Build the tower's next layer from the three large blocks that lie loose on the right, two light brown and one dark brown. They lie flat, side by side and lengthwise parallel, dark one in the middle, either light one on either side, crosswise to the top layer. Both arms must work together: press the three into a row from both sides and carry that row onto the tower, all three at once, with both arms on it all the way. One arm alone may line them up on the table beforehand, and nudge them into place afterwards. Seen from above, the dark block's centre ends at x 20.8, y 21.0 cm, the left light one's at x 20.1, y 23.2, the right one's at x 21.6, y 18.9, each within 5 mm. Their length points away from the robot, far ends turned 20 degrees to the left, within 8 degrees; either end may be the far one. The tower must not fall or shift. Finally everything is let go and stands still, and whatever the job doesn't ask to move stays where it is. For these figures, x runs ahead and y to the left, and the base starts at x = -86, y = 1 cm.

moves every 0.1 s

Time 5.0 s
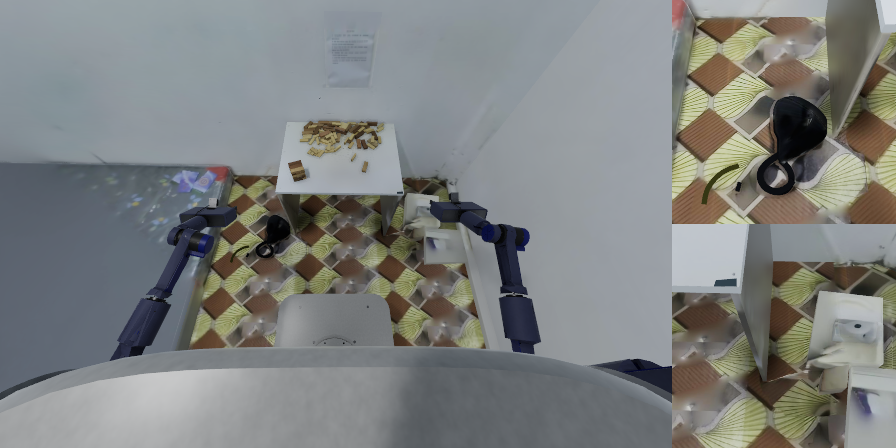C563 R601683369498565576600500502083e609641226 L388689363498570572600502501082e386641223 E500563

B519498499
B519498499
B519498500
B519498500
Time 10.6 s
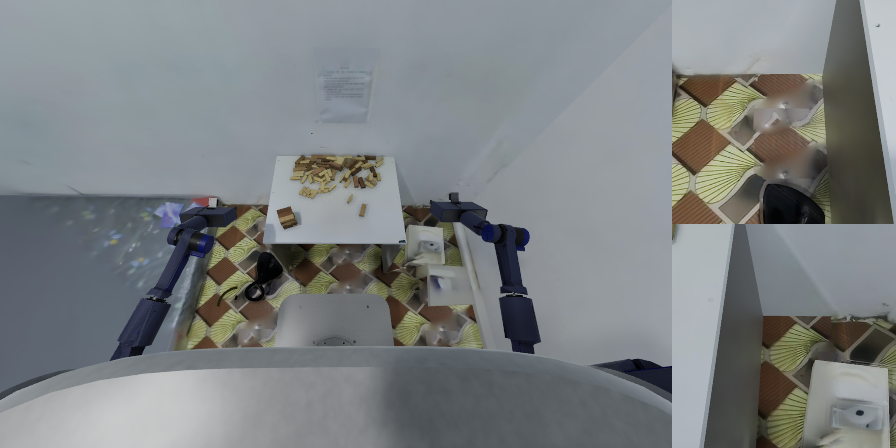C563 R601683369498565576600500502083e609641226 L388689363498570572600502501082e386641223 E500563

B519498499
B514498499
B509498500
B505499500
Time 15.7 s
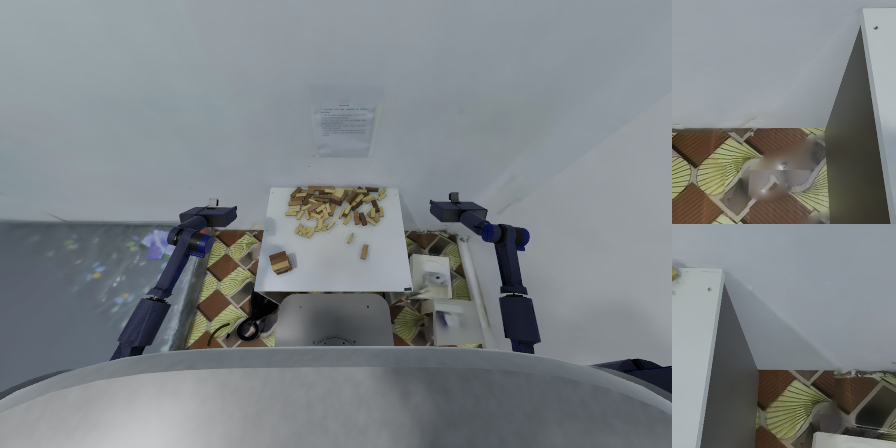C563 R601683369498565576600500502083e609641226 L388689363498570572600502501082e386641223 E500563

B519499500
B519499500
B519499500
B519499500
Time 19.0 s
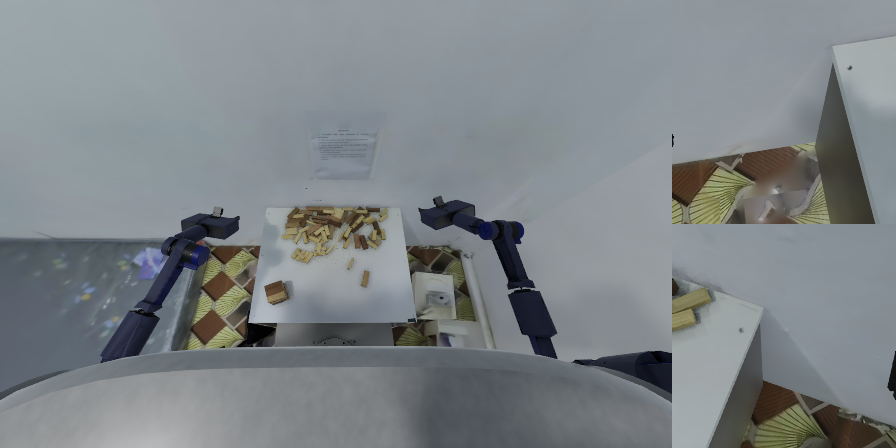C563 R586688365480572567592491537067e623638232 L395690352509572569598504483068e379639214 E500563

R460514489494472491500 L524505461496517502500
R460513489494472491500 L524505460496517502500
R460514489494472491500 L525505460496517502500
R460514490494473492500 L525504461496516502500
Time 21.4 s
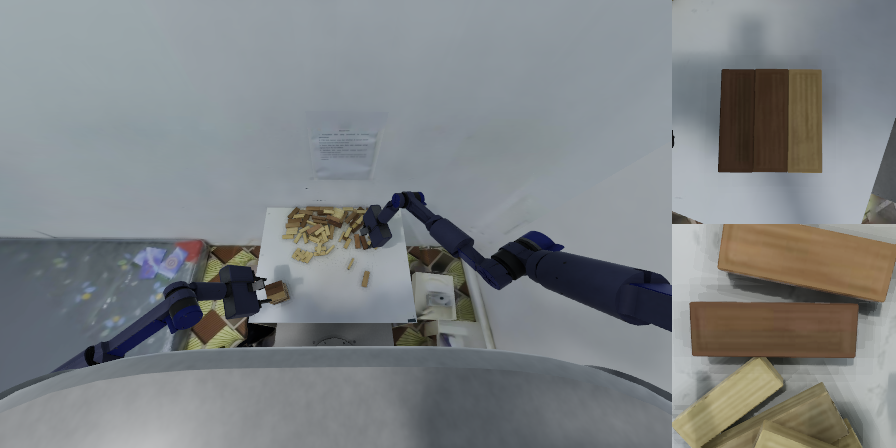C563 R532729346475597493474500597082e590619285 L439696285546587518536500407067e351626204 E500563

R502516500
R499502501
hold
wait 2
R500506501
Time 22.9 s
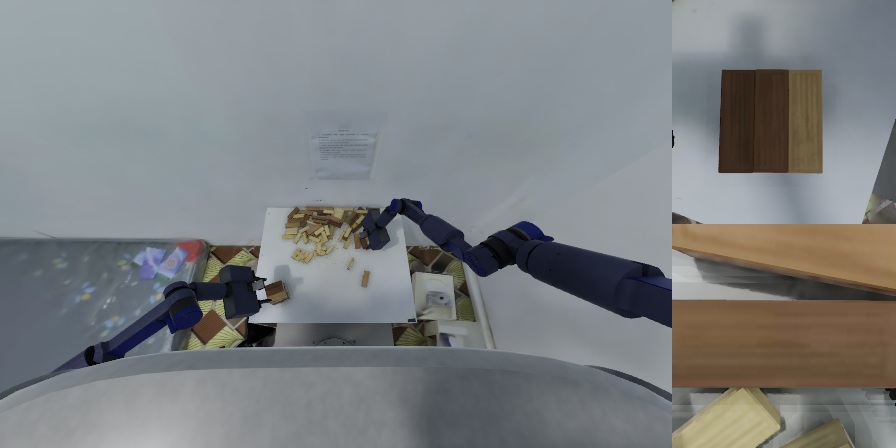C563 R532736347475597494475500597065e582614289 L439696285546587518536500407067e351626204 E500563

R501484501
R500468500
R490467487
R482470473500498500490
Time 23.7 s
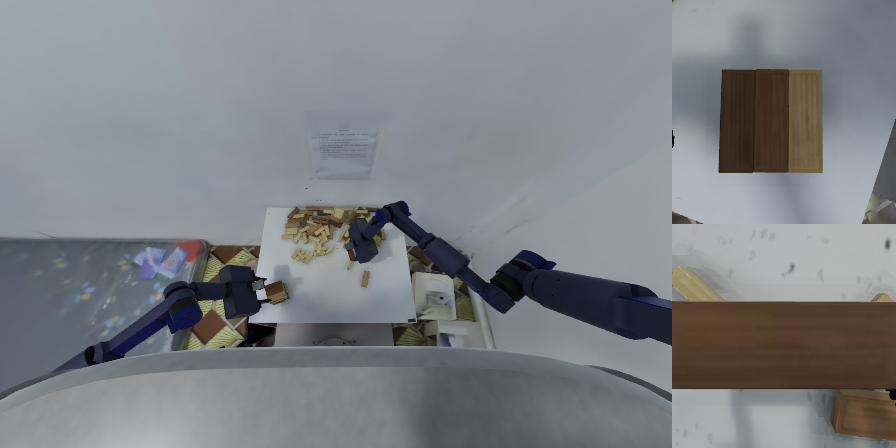C563 R514721326475596493471499596065e591627272 L439696285546587518536500407067e351626204 E500563

R460502451500497500490
R459502451500496500490
R459502451500496500490
R460501453500497500490
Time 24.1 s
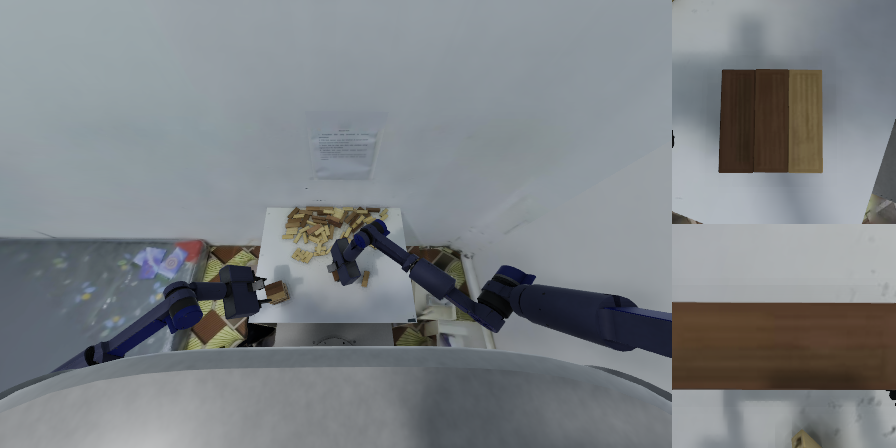C563 R499722308475597492467500594065e586631264 L439696285546587518536500407067e351626204 E500563

R468506461
R475510470500498501490
R485517482
R494522492
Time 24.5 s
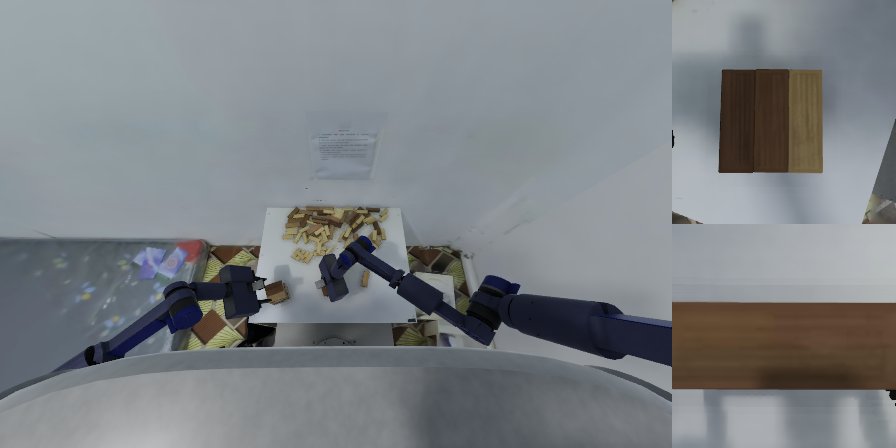C563 R488728294475596491464500593065e578632258 L439696285546587518536500407067e351626204 E500563

R498521498
R499518500
R500512500
R500507500
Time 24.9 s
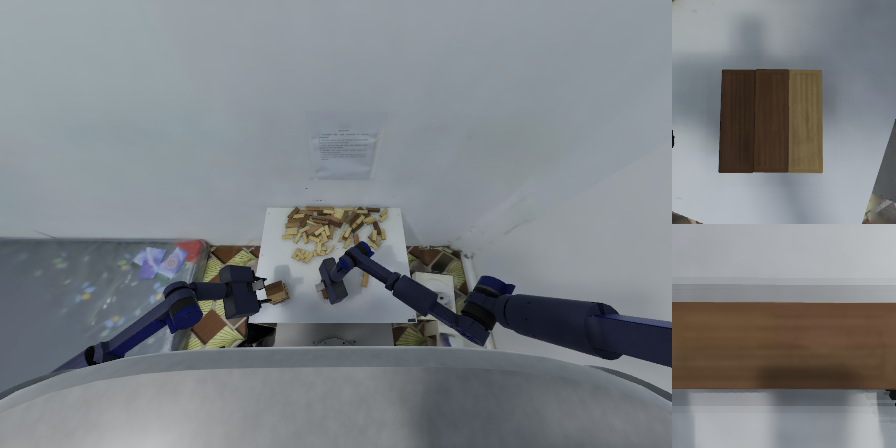C563 R488735293475596491464500593065e575631258 L439696285546587518536500407067e351626204 E500563

R499503500
hold
hold
hold
hold
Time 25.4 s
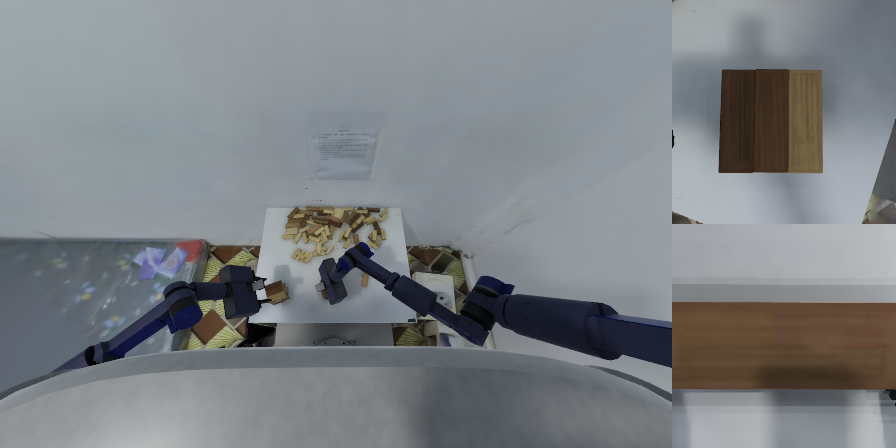C563 R488735293475596491464500593065e575631258 L439696285546587518536500407067e351626204 E500563

R500500500500500500518
R500500500500500499518
R500500500500500500510
hold
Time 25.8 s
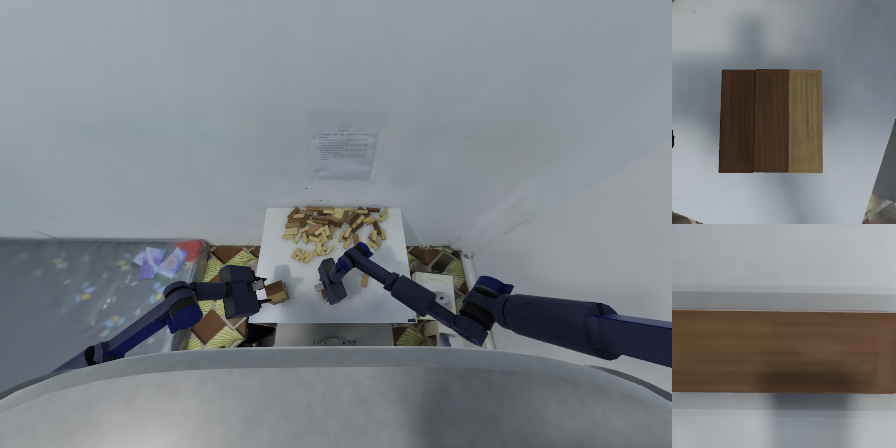C563 R487735293475596491464500593082e574631258 L439696285546587518536500407067e351626204 E500563

hold
hold
R500483500
R500466501
R506465508500507500460
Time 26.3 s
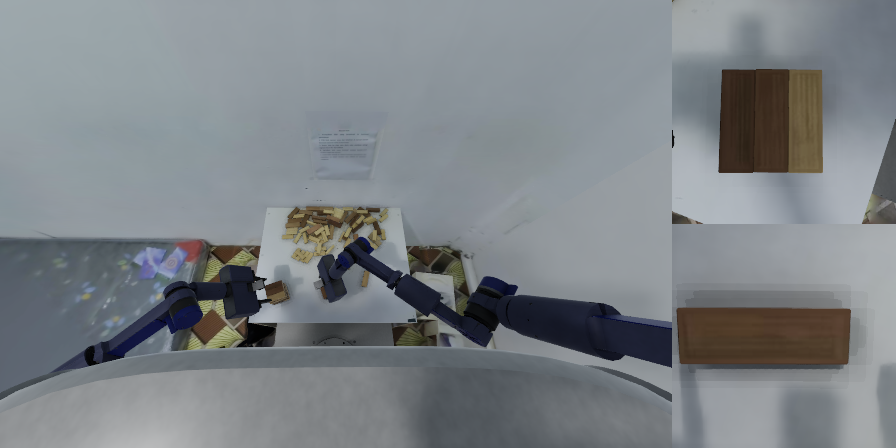C563 R487726294474596492467499594076e578632257 L439696285546587518536500407067e351626204 E500563

R512471515500514500460
R516483522501521501469
R519494526501527501486
R522499527501529501494
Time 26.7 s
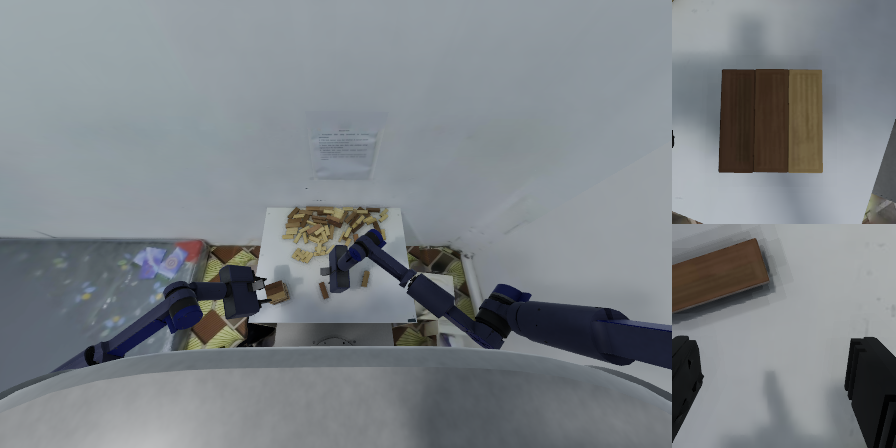C563 R494719304472596502501499600041e584635254 L439696285546587518536500407067e351626204 E500563

R521499529501529502500
R521499528501528501500
R521499528501528501500
R521499528501528502500
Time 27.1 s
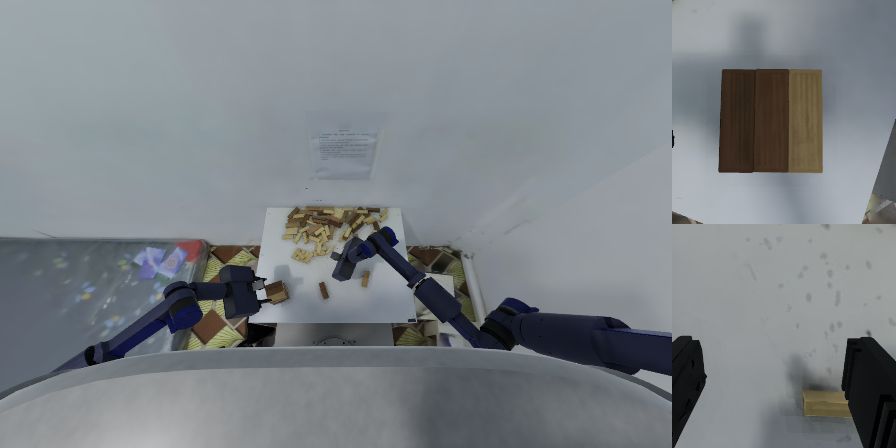C563 R502719317474595515544498590040e586637248 L439696285546587518536500407067e351626204 E500563

R522499529501529501500
R521499528501529501500
R521498529501528501500
R521498529501529502500
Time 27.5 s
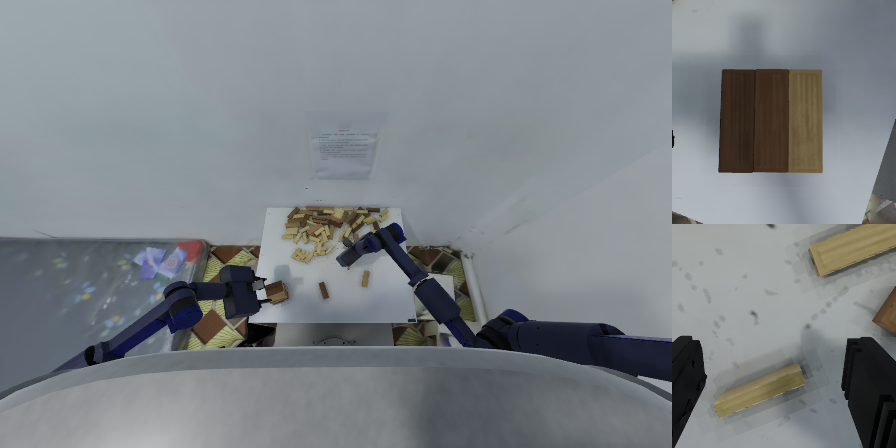C563 R512718330482595526579498562040e582637245 L439696285546587518536500407067e351626204 E500563

R520498528501528502500
R520499527501528501500
R520499528501529501500
R516506522500522501500
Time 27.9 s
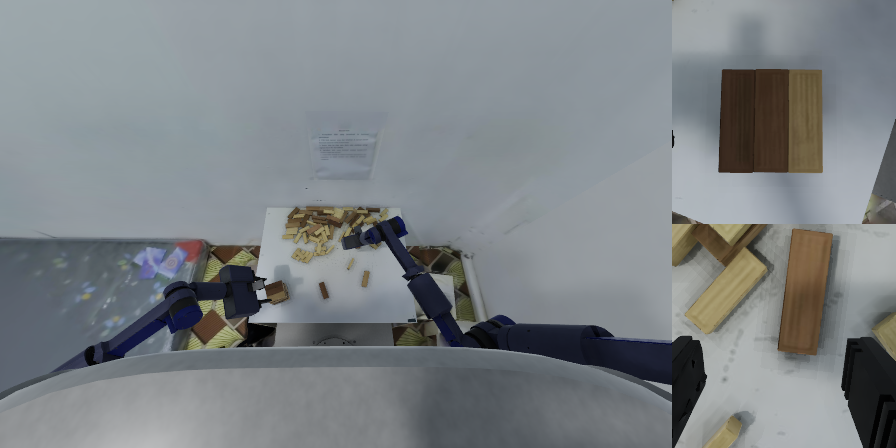C563 R520719341492594533597500523040e574636245 L439696285546587518536500407067e351626204 E500563

R512513517500516501500
R506522509500509500500
R501529503
R500516501
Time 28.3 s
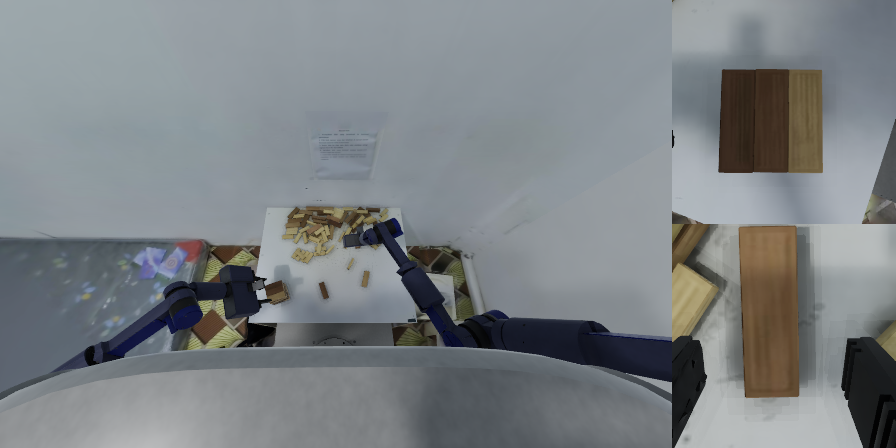C563 R523728344496594533599500512040e570634249 L439696285546587518536500407067e351626204 E500563

R500504500
hold
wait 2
R500504500501499500500
R499508500501498500500
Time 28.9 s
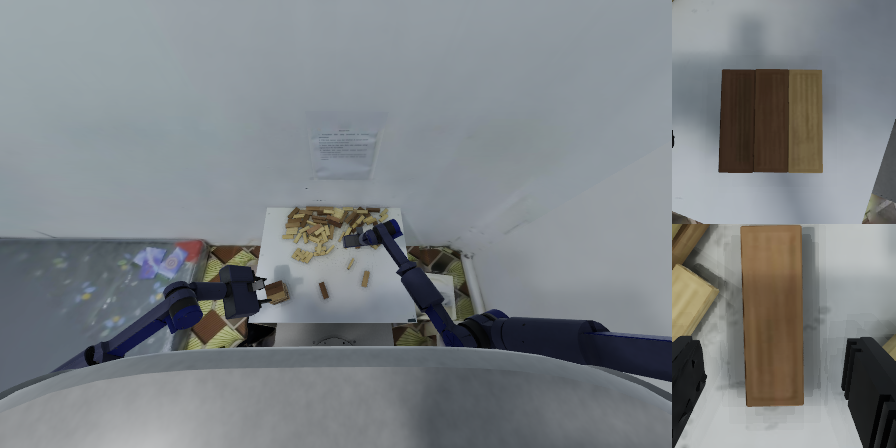C563 R522729344496594534599500513040e570634249 L439696285546587518536500407067e351626204 E500563

R499513499
R500516500
R500513500
R500509500
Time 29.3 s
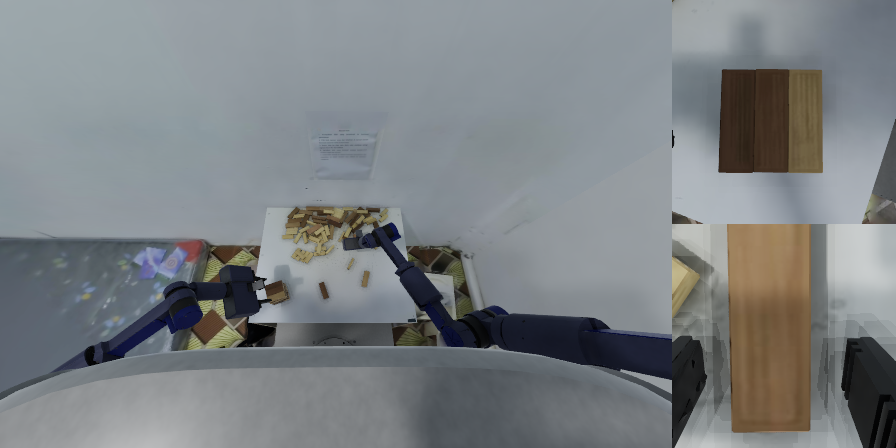C563 R522735344496594534599500514040e569633251 L439696285546587518536500407067e351626204 E500563

R500505500500500500471
R500501500500500500471
R500500500500500500483
R500500500500500500490
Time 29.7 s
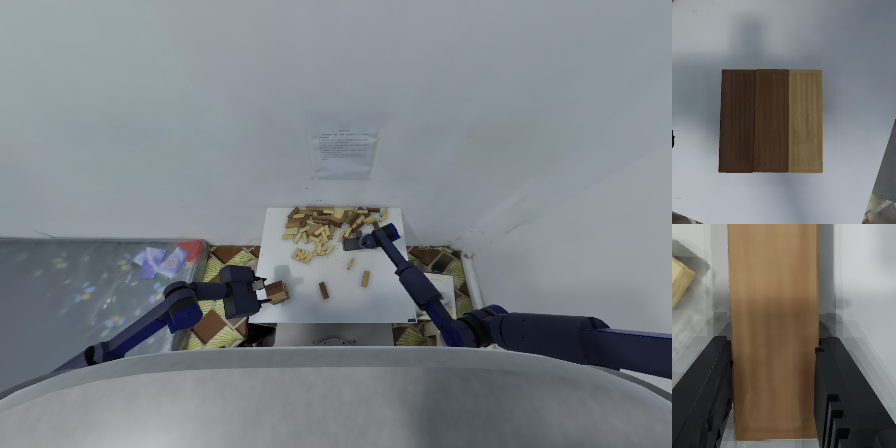C563 R522736344496594534599500514021e569633251 L439696285546587518536500407067e351626204 E500563

R500500500500500500490
R500500500500500500490
R501483500
R500466500
R490467484499498500490
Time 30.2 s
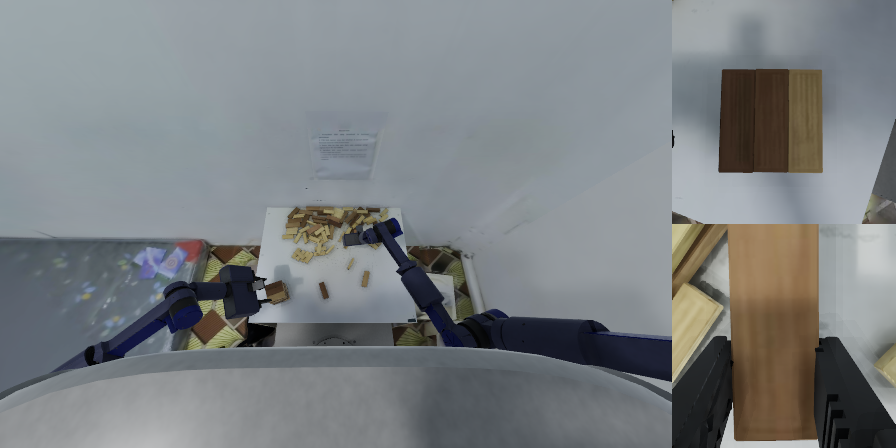C563 R522726345495594535599500514021e569634248 L439696285546587518536500407067e351626204 E500563

R478471471499496500490
R468486457500496500490
R463498451500495501490
R461502448499494501490
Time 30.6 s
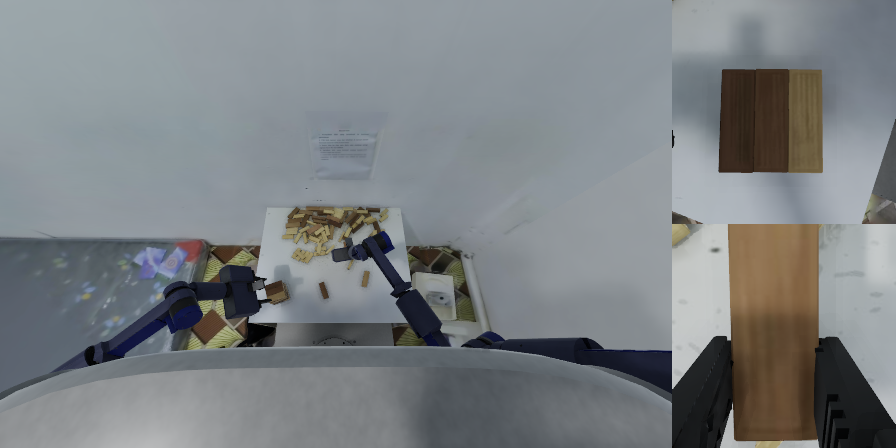C563 R511721329493594533598500520021e567635236 L439696285546587518536500407067e351626204 E500563

R460502448500494500490
R459502448500494500490
R460502448500495500490
R460501449500495500490
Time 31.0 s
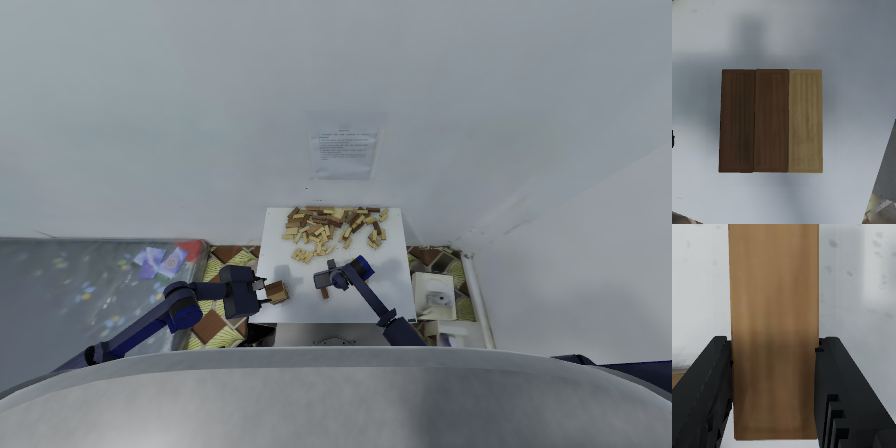C563 R495722307491594533596500527021e562634223 L439696285546587518536500407067e351626204 E500563

R459502448500494500490
R466506456500495500490
R472509464500495500490
R484516480
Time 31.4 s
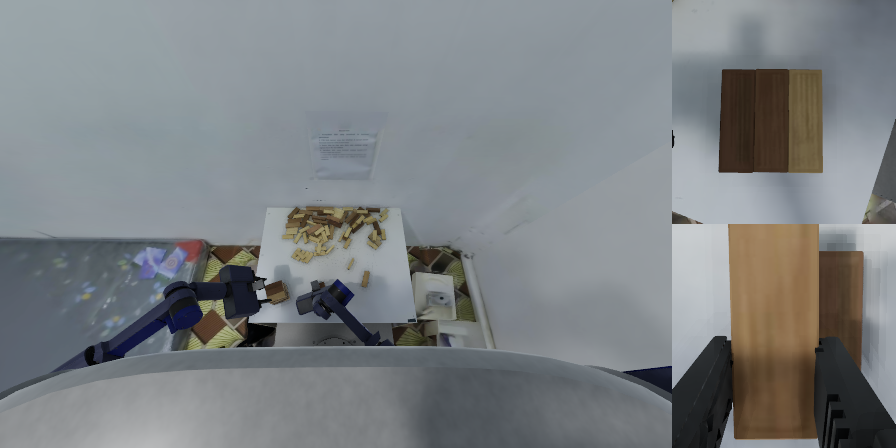C563 R479725287488594532594500535021e556631216 L439696285546587518536500407067e351626204 E500563

R493522492
R498521498
R500519500
R500513500
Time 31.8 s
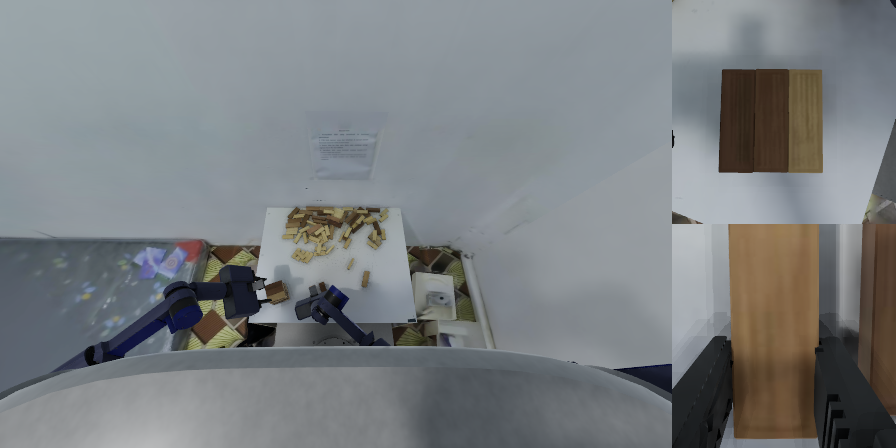C563 R478733285488594532593500536021e555630218 L439696285546587518536500407067e351626204 E500563

R500508500
R500504500
hold
hold
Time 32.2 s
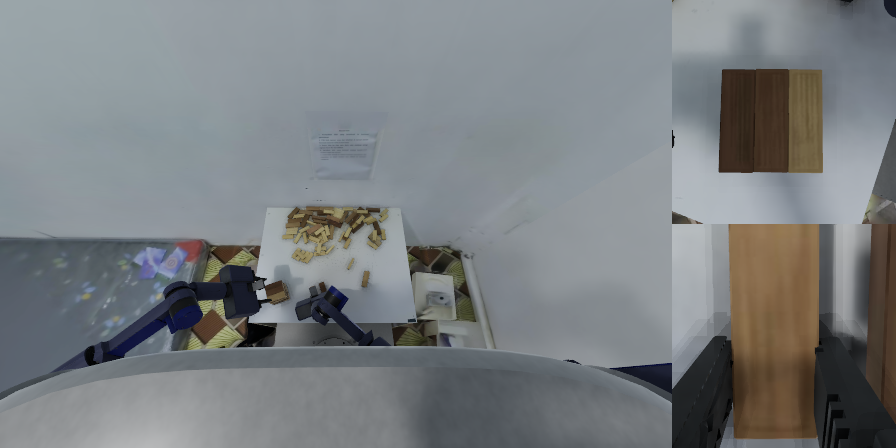C563 R478735285488594532593500536021e554630219 L439696285546587518536500407067e351626204 E500563

hold
R500499501500500500514
R500500501500500500512
R500500500500500500506
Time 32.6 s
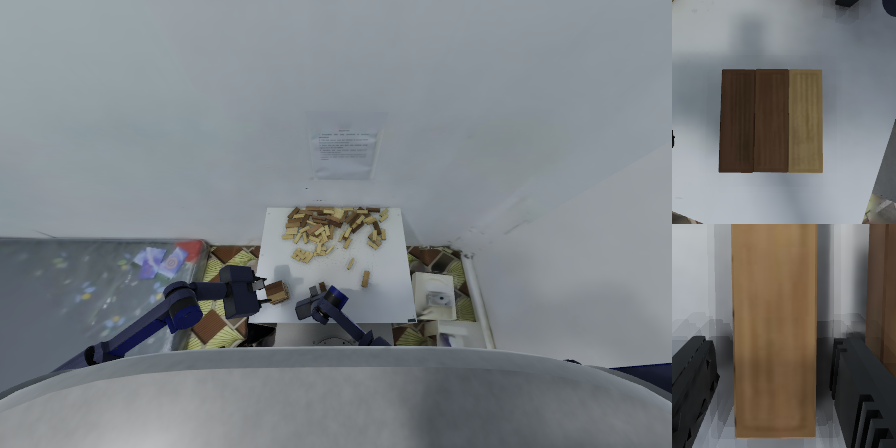C563 R478735285488594532593500536033e555630219 L439696285546587518536500407067e351626204 E500563

hold
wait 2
R500485500
R500471500
R509465503501496501540
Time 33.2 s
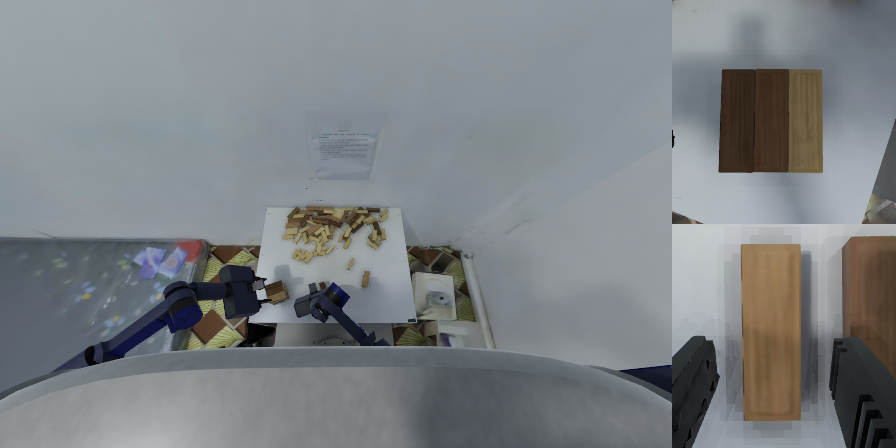C563 R478726287487594533593500537039e558631216 L439696285546587518536500407067e352626205 E500563

R520465506501491502540
R536481510503483504537 L515505501500500500515
R547496515505477505520 L530510502500501500515
R553500516505476505500 L543513504500501500506
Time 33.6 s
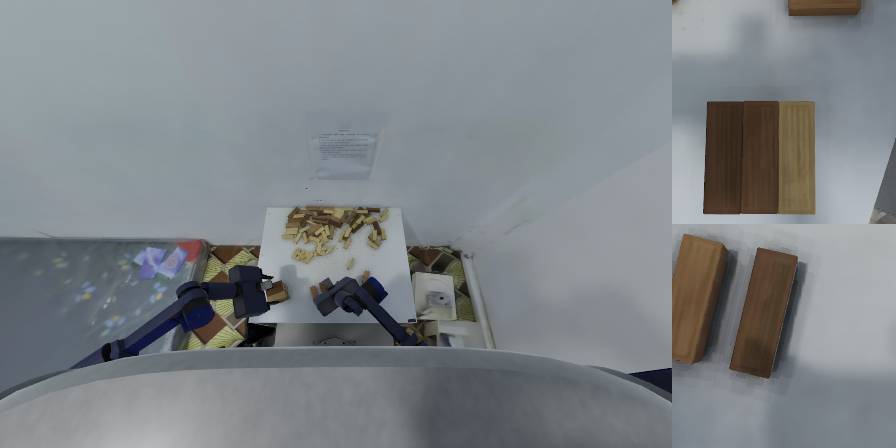C563 R494719291472591531579503562082e582638215 L448699286546587517536500407082e358629207 E500563

R555501518505475504500 L550516505
R555500519505475505500 L554517506
R554499518505475505500 L552517506
R555499518505475505500 L546522505
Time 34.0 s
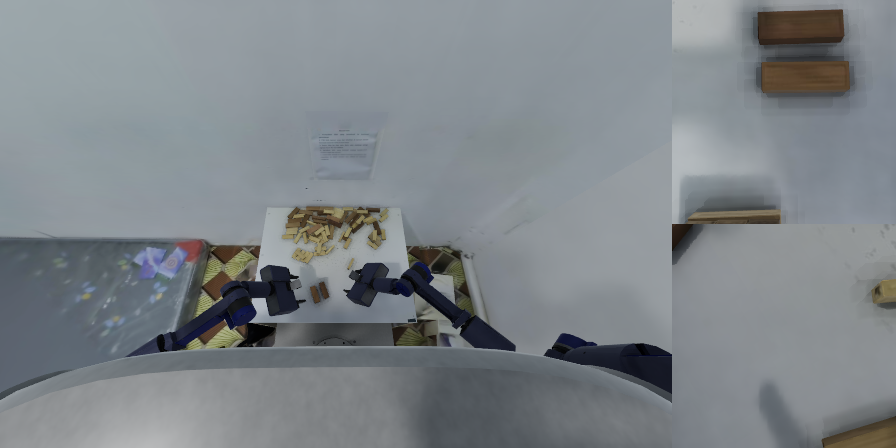C563 R516719299453585523548502587082e617638231 L469708289546587517536500407082e374637212 E500563

R554499519505475505500 L539527504
R541508515503482504500 L525531502
R528517509501490502500 L514533501
R513523504501496501500 L507534501
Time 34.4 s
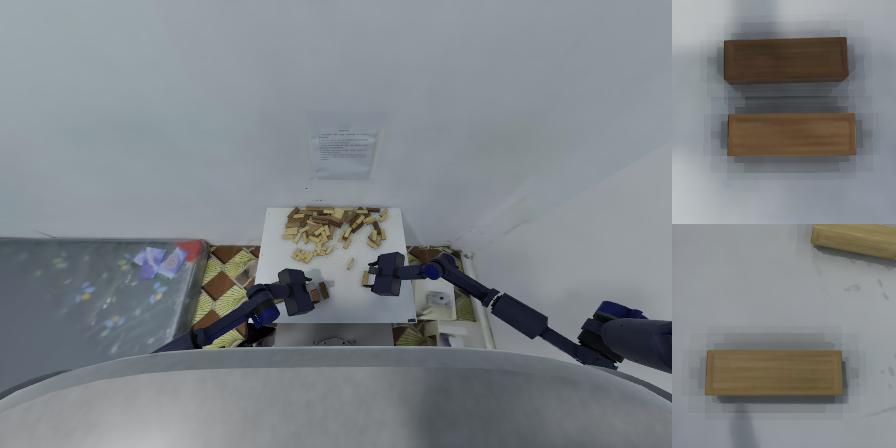C563 R531723305445582515526499597082e634630244 L478722290546587517536500407082e384639216 E500563

R504527501 L502535501
R500516500 L500520501
R498503499 L500504501
hold
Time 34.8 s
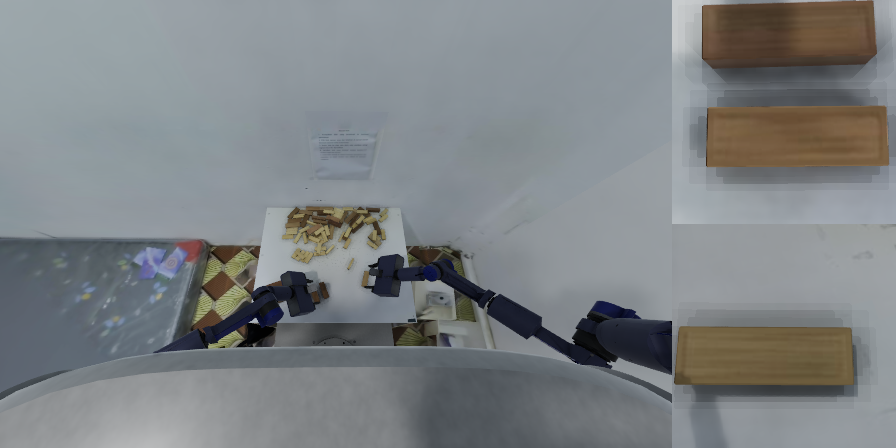C563 R531729305445582515526499597082e633631244 L478729290545587517536500407082e386639217 E500563

hold
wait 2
R499504498 L498503498
R497508497 L496507496500499500500
R498511498 L497511497
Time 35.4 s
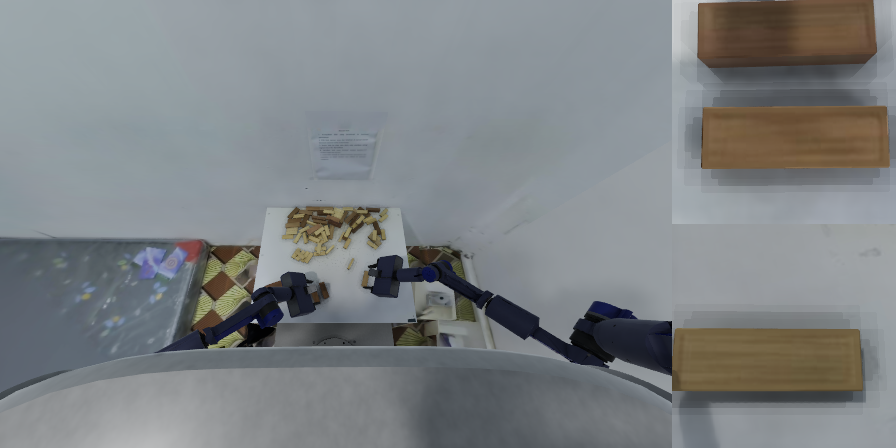C563 R531730305445582516526499597082e632632244 L478729290546587518536500407082e386639217 E500563

R499513499 L499513499
R499511500 L499511499
R499508500 L500508500
R500504500500500500473 L500505500500500500473
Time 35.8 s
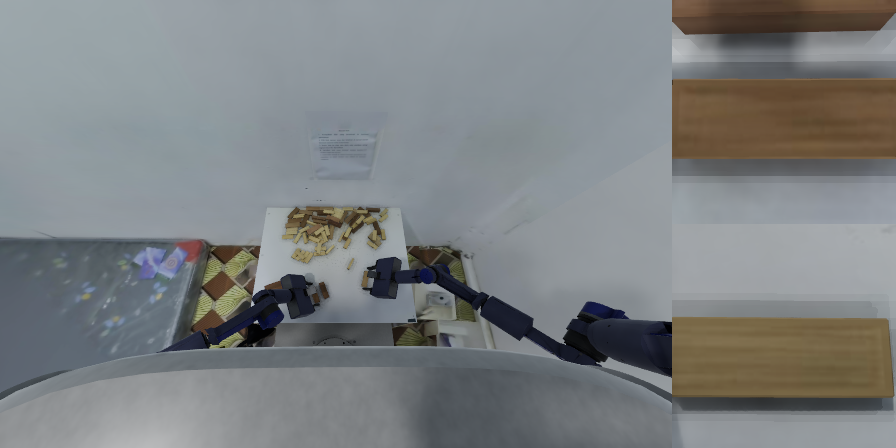C563 R530735305445582515526499597082e629633244 L477735289545587518537500407082e387639217 E500563

R500501500500500500473 L500501500500500500473
R500500500500500500485 L500500500500500500485
R500501500500500500491 L500500500500500500491
R500500500500500500491 L500500500500500500491
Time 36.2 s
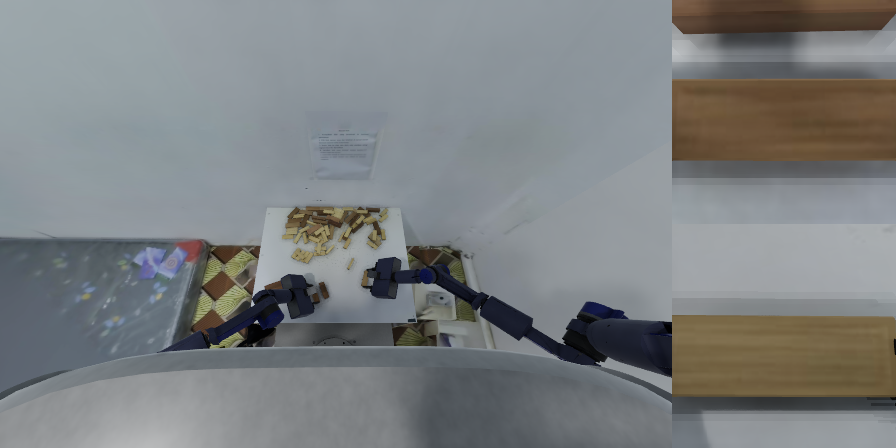C563 R530735305444582515526499597065e629633244 L477735289545587518537500407065e387639217 E500563

R500500500500500500491 L500500500500500500491
R499485500 L502500502
R498468500 L505500503
R485473497500490500490 L507499504
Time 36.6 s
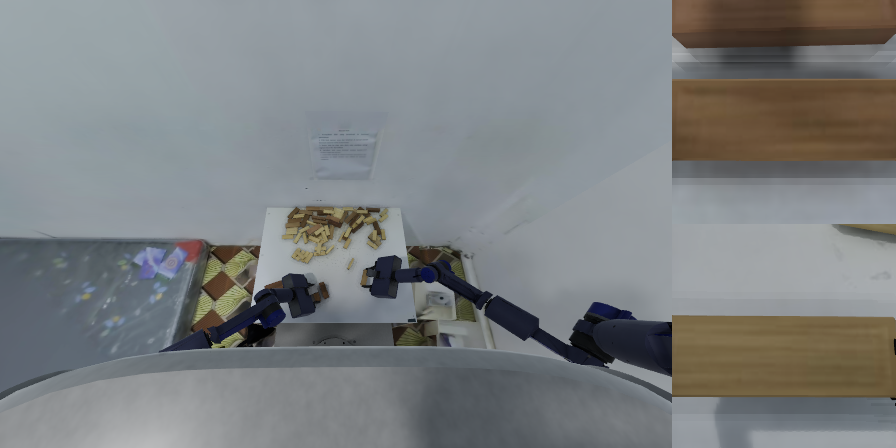C563 R528728303444582513523500597065e630632245 L479735290546587518537500407065e388639218 E500563

R471484494500481500490 L507499504
R458493494500477500490 L504499503
R452501494500474500490
R452504493500473500490
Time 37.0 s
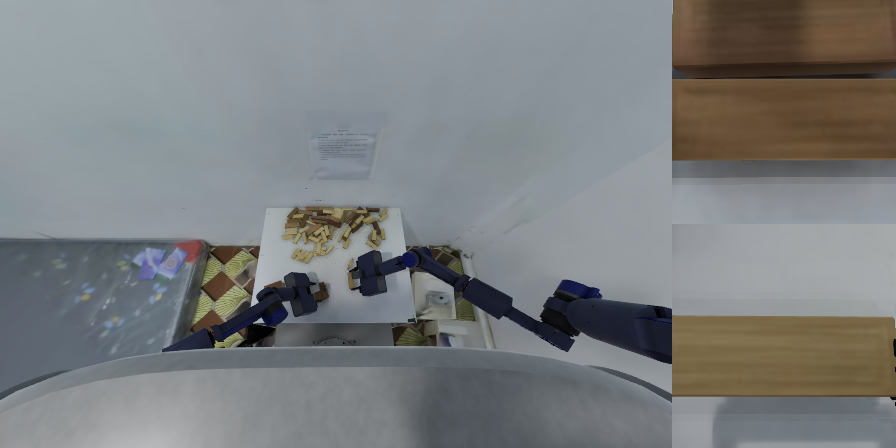C563 R512726300443582493487499599065e618632257 L480734290546587518536500407065e389640219 E500563

R454506492500474500490
R462507493500483501490
R472509495499492501490
R479513495
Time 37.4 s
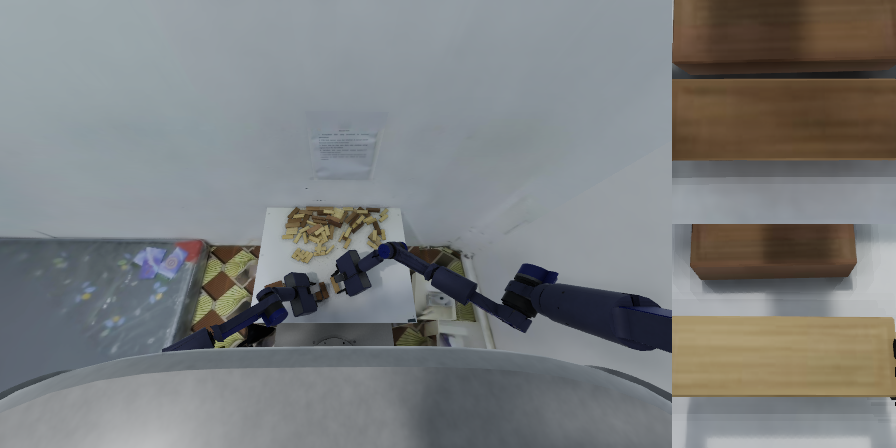C563 R498730297446582480465500594065e600631264 L480734290546587518537500407065e389640219 E500563

R481515494
R489508497
R497501500
hold
